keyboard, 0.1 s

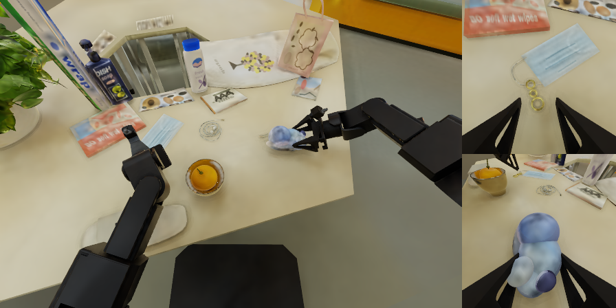R 210 509 360, -84 54 8, 9 -1 100, 59. L -247 506 270, -30 81 50, 85 -1 53, 57. Base. Camera 549, 0 86 50, 100 0 0

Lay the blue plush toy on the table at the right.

R> a1 f1 x6 L> d1 x1
